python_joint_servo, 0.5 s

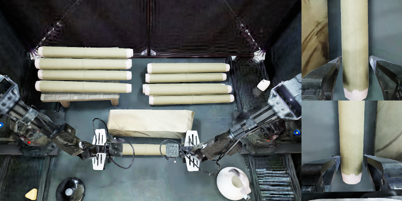R joints 25 7 39 -31 40 48, -77 -140 27, 25 24 -94, 97 -2 25, 43. L joints -27 2 50 50 29 -67, -72 156 31, 20 -43 -88, -97 1 -23, 48. Camera -303 17 959, 44 -2 -90, -1 -100 2
right.servo_j([0.430, 0.127, 0.675, -0.540, 0.701, 0.843])
right.gripper.move(0.043)
left.servo_j([-0.477, 0.030, 0.878, 0.877, 0.507, -1.177])
left.gripper.move(0.048)

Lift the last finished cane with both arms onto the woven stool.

right.servo_j([0.431, 0.071, 0.653, -0.498, 0.769, 0.787])
right.gripper.move(0.029)
left.servo_j([-0.479, -0.035, 0.850, 0.766, 0.572, -1.049])
left.gripper.move(0.029)
